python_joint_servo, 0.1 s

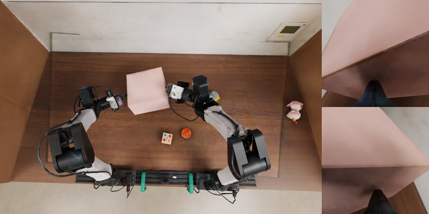R joints 19 102 60 14 -37 -54, 423 0 181, 46 80 -38, 82 -23 52, 0. L joints 18 104 50 5 73 80, 392 208 153, 49 -84 -22, -79 -32 -53, 0. Camera 66 16 903, 33 2 -94, 3 -100 -1
right.servo_j([0.333, 1.783, 1.040, 0.239, -0.648, -0.936])
right.gripper.move(0.000)
left.servo_j([0.309, 1.806, 0.878, 0.087, 1.267, 1.393])
left.gripper.move(0.000)

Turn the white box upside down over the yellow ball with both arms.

right.servo_j([0.399, 1.764, 0.991, 0.271, -0.673, -0.966])
left.servo_j([0.301, 1.755, 0.855, 0.090, 1.340, 1.459])
